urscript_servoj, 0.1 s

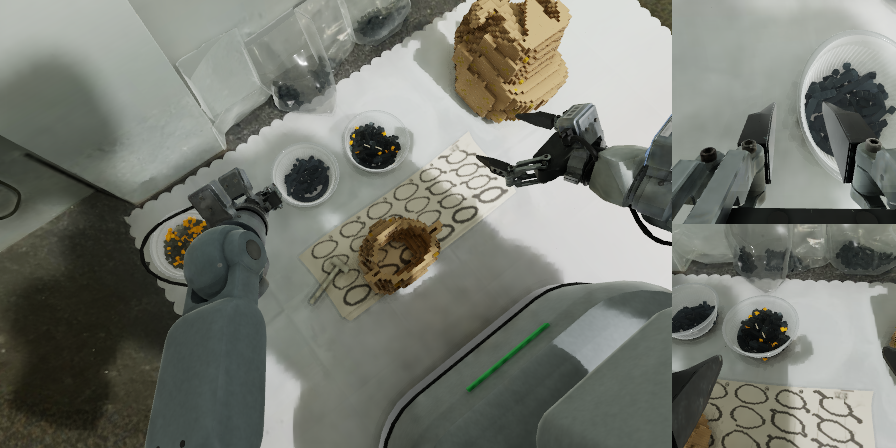R joints -113 72 27 123 13 -15 4, 309 -208 248, 81 12 -57, 14 -99 0, 101. L joints 42 -54 21 -76 -71 28 -11, 514 137 93, 48 -36 -80, -19 -93 31, 31. Camera 244 164 790, 18 -13 -97, -60 -80 0
servoj([-1.9770, 1.2619, 0.4752, 2.1517, 0.2193, -0.2566, 0.0617]) # right
rq_move(0) # right
servoj([0.7412, -0.9353, 0.3696, -1.3301, -1.2385, 0.4884, -0.1863]) # left
rq_move(178) # left

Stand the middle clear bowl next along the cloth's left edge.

servoj([0.7351, -0.9491, 0.3808, -1.3140, -1.2293, 0.4843, -0.1832]) # left
